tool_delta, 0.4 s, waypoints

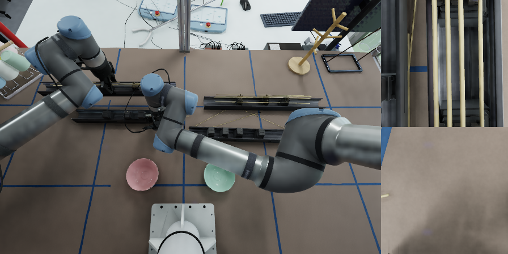R -117 778 333, 0 100 0, -96 0 -27, 88. L -344 681 463, -1 100 0, -1 0 100, 58. Camera 808, 2 93 37, 100 -2 0

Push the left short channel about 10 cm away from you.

R498499499500500500499 L500500500500500500460
